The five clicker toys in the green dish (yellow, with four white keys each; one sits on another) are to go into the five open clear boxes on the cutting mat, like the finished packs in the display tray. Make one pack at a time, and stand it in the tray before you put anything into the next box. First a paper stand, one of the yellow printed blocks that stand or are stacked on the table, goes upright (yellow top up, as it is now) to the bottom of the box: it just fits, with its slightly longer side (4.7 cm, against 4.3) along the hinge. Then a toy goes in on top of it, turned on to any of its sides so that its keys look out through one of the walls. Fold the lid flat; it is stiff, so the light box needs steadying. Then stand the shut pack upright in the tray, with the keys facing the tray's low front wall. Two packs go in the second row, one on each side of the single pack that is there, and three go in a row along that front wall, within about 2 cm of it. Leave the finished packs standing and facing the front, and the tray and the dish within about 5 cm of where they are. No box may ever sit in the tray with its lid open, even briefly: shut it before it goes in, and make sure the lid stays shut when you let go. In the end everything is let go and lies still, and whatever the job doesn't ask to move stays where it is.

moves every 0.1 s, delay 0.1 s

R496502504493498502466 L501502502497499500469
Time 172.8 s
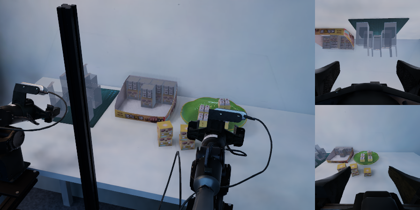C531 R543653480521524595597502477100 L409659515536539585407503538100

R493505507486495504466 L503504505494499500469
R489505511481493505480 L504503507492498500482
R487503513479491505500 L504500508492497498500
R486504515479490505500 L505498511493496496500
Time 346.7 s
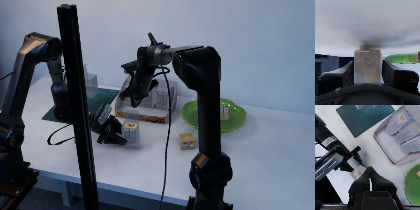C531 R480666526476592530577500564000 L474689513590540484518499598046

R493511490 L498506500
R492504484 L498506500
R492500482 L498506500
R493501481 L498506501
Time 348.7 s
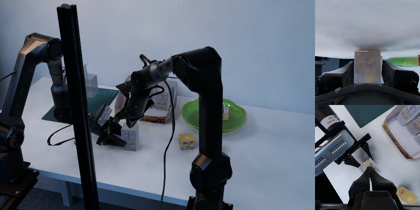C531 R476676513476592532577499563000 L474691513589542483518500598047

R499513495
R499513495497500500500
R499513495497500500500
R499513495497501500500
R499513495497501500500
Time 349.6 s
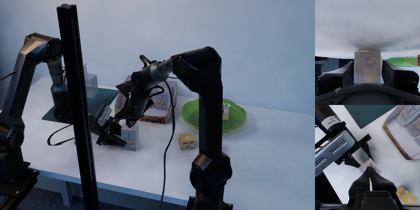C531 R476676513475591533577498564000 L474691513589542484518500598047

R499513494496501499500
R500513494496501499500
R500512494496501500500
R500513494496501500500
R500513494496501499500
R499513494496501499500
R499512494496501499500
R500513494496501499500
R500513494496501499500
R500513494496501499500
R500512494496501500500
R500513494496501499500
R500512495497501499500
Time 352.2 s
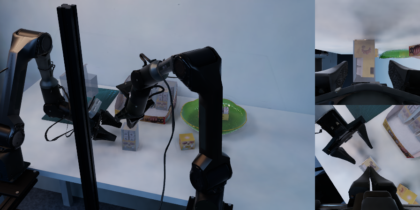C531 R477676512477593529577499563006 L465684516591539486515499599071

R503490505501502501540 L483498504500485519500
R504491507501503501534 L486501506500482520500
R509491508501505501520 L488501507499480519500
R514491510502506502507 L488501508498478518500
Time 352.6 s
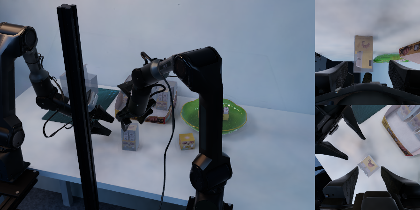C531 R479676512479594528578499562062 L461679516586551499502500600071

R518492510503507502500 L488500508497477516500
R519493510503508502500 L488500509496476514500
R520494508502508502500 L490499509495475512500
R520494509503508503500 L491498509494475511500
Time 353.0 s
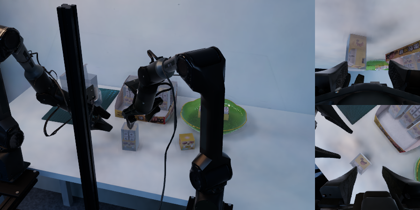C531 R485675514480593530582499557065 L460676518577562516479501598071

R520493510504508503500 L492497510492474510500
R519493510504508503500 L493496511492474509500
R519494508503508502500 L497494513492474507500
R519495506502508502500 L499492513492474506500
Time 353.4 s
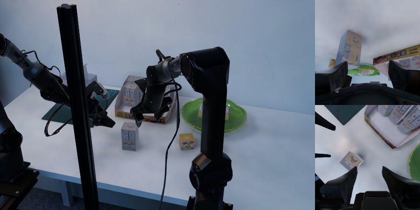C531 R492675516482593533587499550065 L460673519567569528455507589071

R520496505502508502500 L501492512492474505500
R521496505502508502500 L501492512491475504500
R520497503501508501500 L502492510491475505500
R519498502500508501500 L503493508491475505500
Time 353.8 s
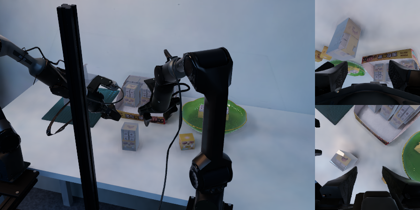C531 R499675517485593533590499543065 L463670521557573537434514574071

R519499500500508501500 L505497502490475507500
R521500499499507501500 L506501498489476509500
R528503495497509500500 L507504491490477512500
R533505492496511499500 L507506486490477514500
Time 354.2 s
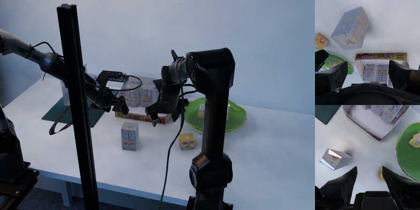C531 R506676517488594533593499536065 L468666521546579542418519554071

R524504493497509500500 L501507490493483512500
R522504492496509500500 L499507489495485513500
R521504492496508500500 L500508487496487513500
R522504491496509500500 L501507485497487513500
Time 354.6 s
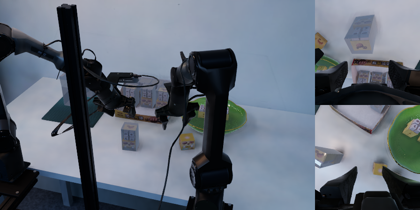C531 R515679514493595529596499527065 L473667516532585541409516537071

R516502493497507500500 L498506490498490511500
R513502494498506500500 L496505492499491511500
R511501495498505500500 L495505493500493511500
R510501495498505501500 L494505493500493510500
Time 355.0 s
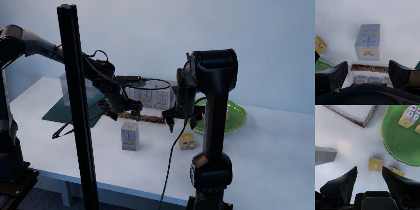C531 R520680512495597525598500521065 L476668512523588541405511529071

R510501496498505500500 L493505495500494510500
R508501496498504500500 L493504496500494509500
R508501496498504500500 L493503496501495509500
R508502496498504501500 L493503495501495509500
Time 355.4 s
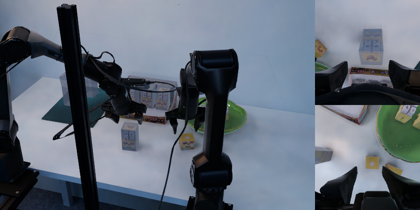C531 R523681511496597523599500517065 L478669509517590540403508524071

R507502496499504501500 L493503497501495508500
R504501497 L491502499501496508500
R501500498 L490502501501497507500
L490501502501498506500
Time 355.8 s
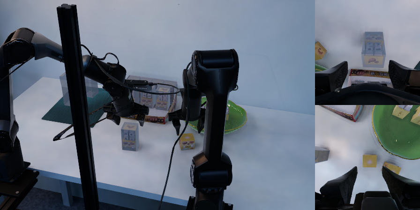C531 R526682510497598521599500514065 L479670508514590540403506522071

L490501502501498506500
L490501502502498506500
L490501503502498506500
L490501503502498506500
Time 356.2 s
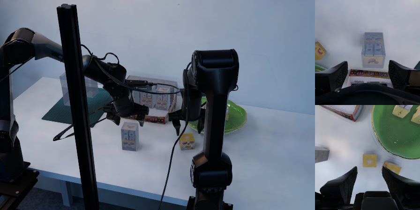C531 R526682510497598521599500514065 L479670508514591540402506521071

L490501503502498506500
L490501503502498506500
L490501503502498506500
L490501503502499506500
L490501503502499506500
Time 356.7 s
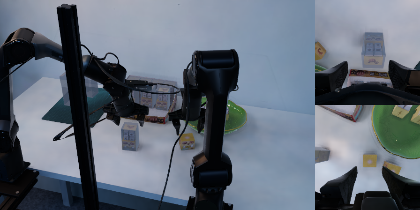C531 R526681510497598522599500514065 L478670508514591540402505521071

L492501503502499505500
L493501502502499505500
L493501502502499505500
L493500503502499505500
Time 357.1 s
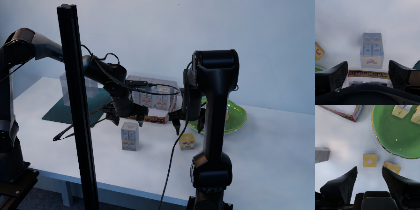C531 R526681510497598522599500514065 L478670507512591540402504521071

L493499503502499504500
L493499503502499504500
L493500503502499504500
L493500503502499504500
L493500503502499504500
L493500503502499504500
L493500503502500504500
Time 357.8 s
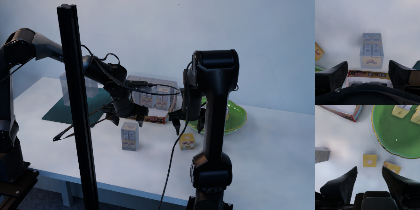C531 R526681510497598522599500513065 L478670508512591541402504520071

L494500502501500504500
L495500502501500503500
L495500502501500503500
L496500502501500503500
L496500502501500503500
R500511503 L496510508501500503500
R500522505500501500500 L496520513501500504500
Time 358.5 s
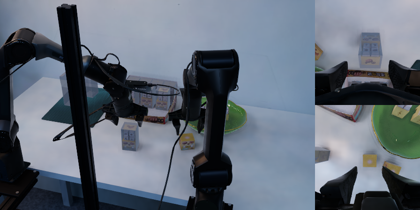C531 R526682510497598522599500513065 L477670508511591541402503520071

R500529507 L497527517501500503500
R499532506 L496530518501500503500
R499524505 L496524515
R500517504 L497517511
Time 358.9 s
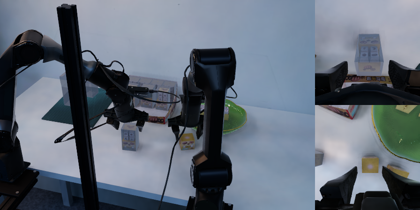C531 R525689512497597522599501512065 L477678511509591541402501521071

R500511502 L496511508
R500510501 L496508507
R500507500 L495506506
R500506499 L494504505
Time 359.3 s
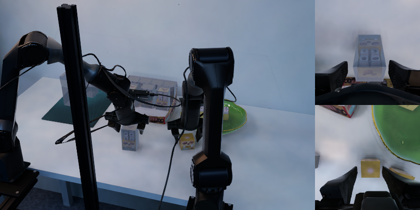C531 R525692513496597523599501511065 L478681513510591541402501521071

R500504499499499499493 L494503504501499502493
R500504499499499499493 L494503504501499502493
R500504499499499499486 L494502504501499502486
R500504499499498499486 L494502504500499502486
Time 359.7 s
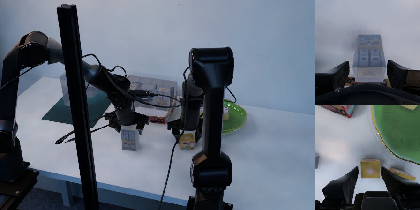C531 R525693513496597523599501510056 L478681513510590541402501521063

R500504499499498499486 L494502504500499502486
R500504499499498499486 L494502503500499502486
R500504499499498499486 L495502503500499502486
R500504499499498499486 L495502503500499502493
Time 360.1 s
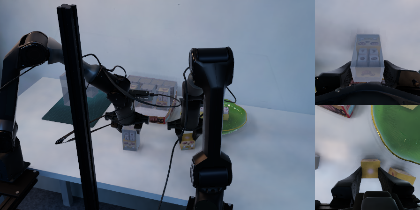C531 R525693513496597523599501510039 L478681513510590541402501521051

R500504499499499499493 L495502503501499502493
R500504499499499499493 L495502503500499502493
R500491498499498499493 L494489504
R500479498 L494476504
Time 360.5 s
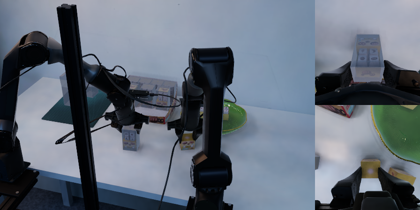C531 R525693513496597523599501510039 L478681513510590541402501520051

R495468497500496499490 L493468514
R490462498503496499490 L491465525
R483463496506494500490 L489473536
R477465495508492501490 L487480540500499501490
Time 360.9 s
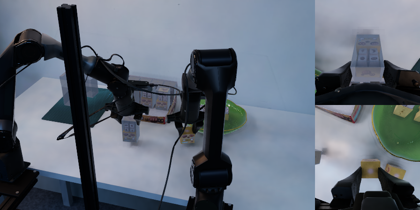C531 R524683511496597524599501512039 L478673518510591541402502520051

R475468494509491501490 L487485542
R474470491508491501490 L487486543500500500490
R474472490508491502490 L489487544500501500490
R474472490508491502490 L491490544
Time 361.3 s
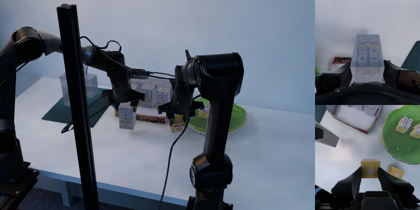C531 R515672511491593535598502520039 L474670531509591540402501519051

R474472490509491502490 L493493544500503500490
R473471490509491503490 L493498544500503501490
R474471490509491503490 L493501544501504501490
R474471491509491503490 L494502544501504501490
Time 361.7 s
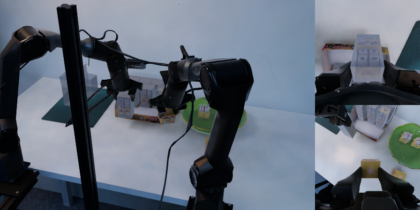C531 R506662508483588544595503530039 L472668546510591540402501521051

R474471491509491504490 L495502536501503501490
R474470492509491504490 L496502529501503501490
R474468493509491504490 L497502524
R473467494509492505490 L498501523500502501490
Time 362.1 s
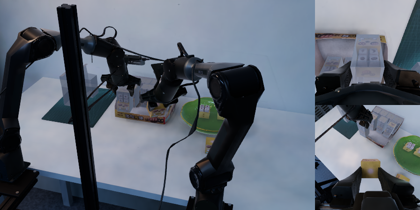C531 R498653505474582551592505539039 L471669557510591540403500524051

R481475497507494503490 L498500517
R483478500506495503490 L497500514500502500490
R483479502505495502490 L497501512
R483478502505495503490 L497501513
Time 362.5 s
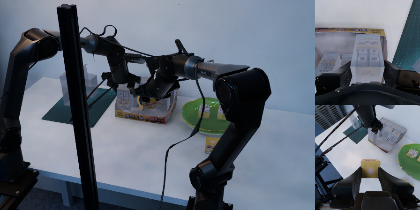C531 R491646503467578554589507545039 L470670562511591540404500526051

R486482502505496502490 L498500511501501500490
R489488505503497501490 L498499510
R490491508502498501490 L499499509
R491492511 L498499509
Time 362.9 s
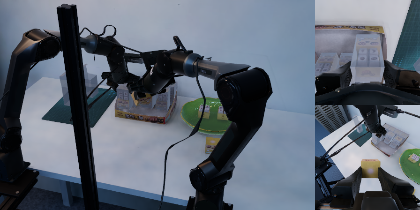C531 R488642504464575555588508548039 L470671564511591540404500527051

R491495511 L498499509500501500490
R491496510 L498498508
R491495510 L498498508
R491495510 L498499507
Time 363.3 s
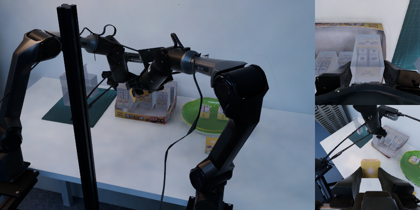C531 R486641506463575555588508547039 L470671566512591540404500528051

R492496508 L498499506
R494497505 L498499504
R495497504 L498498503
R495496504 L497498503
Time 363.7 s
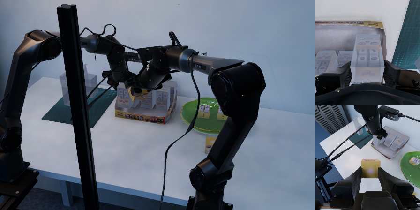C531 R485641508464575555588508547039 L470671567512591540404500529051

R495496503 L497498503
R495496503 L497498503
R495496503 L498498503
R495496503 L498498503
R495496503 L498499502
R495497503 L498500501
R495497503 L497500501
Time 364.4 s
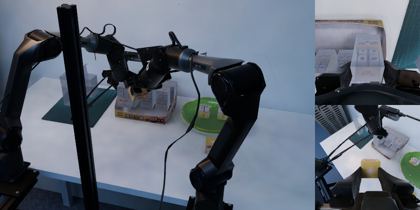C531 R485641508463575555588508548039 L470671568512591541404500529051

R495497503 L498500501
R495497503 L497500501
R495497503 L497500501
R497497503 L498500501
R497497503 L498500501
R497497503 L498500501
R498497503 L498500501
R498497503 L498500501
R498497503 L498500501
R497497502
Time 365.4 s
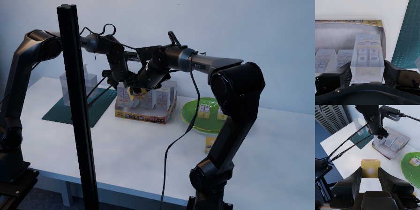C531 R484640508463575555587508548039 L470671568512591541404500528051

R497497502
R497498502
R498498502
R498498502
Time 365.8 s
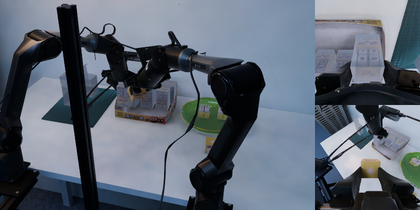C531 R484640508463575555587508548039 L470671568512591540404500528051

R498498503
R498498503 L500502498
R498498502 L500505497
R497497502 L500506497
R497498502 L501508496
R498498502 L502509496
R498498502 L503508497
R498498503 L502508497
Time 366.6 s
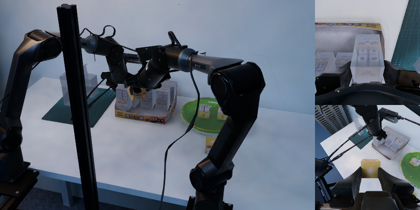C531 R484640508463575555587508548039 L469673567511591540404500528051

R498498502 L502509497
R497497502 L502508497
R497498502 L502509496
R498498502 L502509496
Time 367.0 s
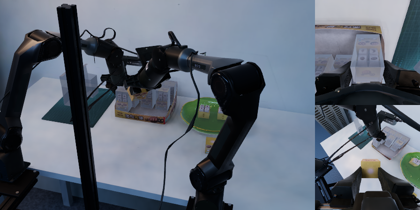C531 R484640508463575555587508548039 L469675567511591540404500527051

R498498502 L503508496
R498498503 L503509497
R498498503 L504510497
R498498502 L504509497
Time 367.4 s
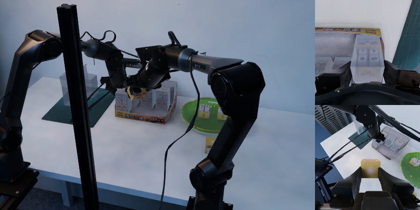C531 R484640508463575555587508548039 L468677566511591540404500527051

R497498502 L504509497
R497498502 L504509497
R498497502 L503508498
R498498502 L503509497
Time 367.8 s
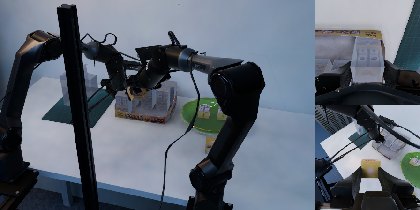C531 R484640508463575555587508548039 L468680566511591540404500527051

R498498502 L503510497
R498497503 L503509498
R498498502 L500500500500500500490
R498498502 L500500500
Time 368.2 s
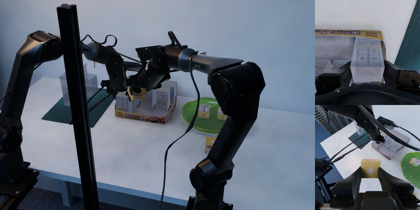C531 R484640508463575555587508548039 L469681567512591541404500527051

R498498502
R498498502
R498498502
R498498502 L501501498
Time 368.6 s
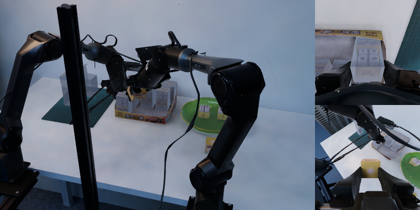C531 R484640508463575555587508548039 L469680567511591540404500527051

R498498502 L501501499500500500514
R498498502 L501501499500500500509
R498498502 L500501499500500500505
R498498502
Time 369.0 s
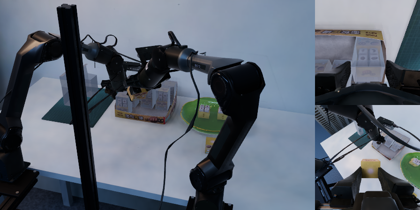C531 R484640508463574556587508548039 L469681567511591540404500527060

R499499501
hold
L499490494
L497479489
L495468484
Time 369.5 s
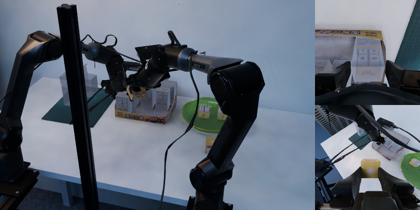C531 R484640509463574556587508548039 L468680566511591540404500527060

L496462481
L489466481502503499509
L482472482503504498509
L473488489506506496505
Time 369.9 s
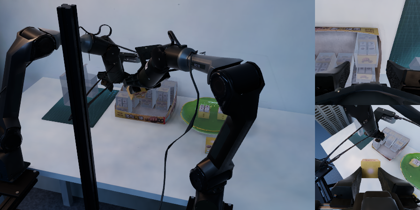C531 R484640509463574556587508548039 L466669562512590541404500527066

L469500497509508493500
L465507504511507492500
L464508506513507491500
L465507507514506491500
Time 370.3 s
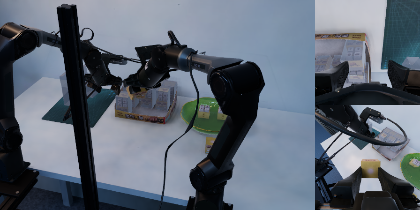C531 R484640509463574556587507548039 L455670559520586546406503535068

L466507507514505491500
L466506508515504492500
L466506508515504493500
L466505508515503493500
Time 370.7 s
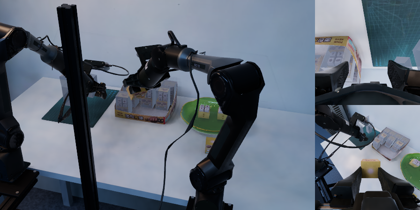C531 R484640509463574556587507548039 L442674561530578556408506539068

L466505508515502494500
L466505508516501495500
L465506509516500496500
L464509509515498496500
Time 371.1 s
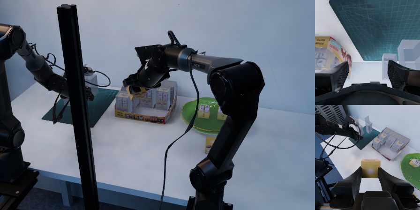C531 R484640509463574556587507548039 L430677563535566566409506542068

L464510509514497497500
L476506506510498497500
L479504505509498498500
L481504504509498498500
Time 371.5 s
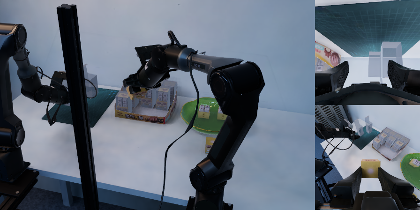C531 R484640509463574556587507548039 L419680566535556575408504539068

L480505503508498499500
L485504502507499499500
L488503501506499499500
L490502500505499499500
